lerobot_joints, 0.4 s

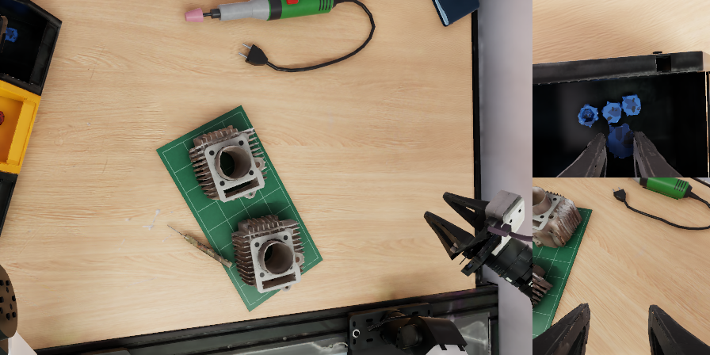R joints -11 54 50 -48 -36 -38, 255 -253 220, 60 48 -64, 63 -78 1, 41. L joints 13 135 114 -53 13 30, 521 384 67, 33 -14 -93, -33 -94 3, 18. Camera 306 207 714, 0 -33 -94, -2 -94 33
{"right_j1.pos": -10.8, "right_j2.pos": 53.9, "right_j3.pos": 49.8, "right_j4.pos": -48.3, "right_j5.pos": -35.7, "right_j6.pos": -37.5, "right_grip.pos": 44, "left_j1.pos": 13.3, "left_j2.pos": 134.6, "left_j3.pos": 114.1, "left_j4.pos": -52.5, "left_j5.pos": 12.5, "left_j6.pos": 29.6, "left_grip.pos": 19}

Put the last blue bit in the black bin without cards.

{"right_j1.pos": -10.8, "right_j2.pos": 53.9, "right_j3.pos": 49.8, "right_j4.pos": -48.3, "right_j5.pos": -35.7, "right_j6.pos": -37.5, "right_grip.pos": 45, "left_j1.pos": 13.4, "left_j2.pos": 135.1, "left_j3.pos": 109.4, "left_j4.pos": -46.2, "left_j5.pos": 13.0, "left_j6.pos": 29.5, "left_grip.pos": 15}
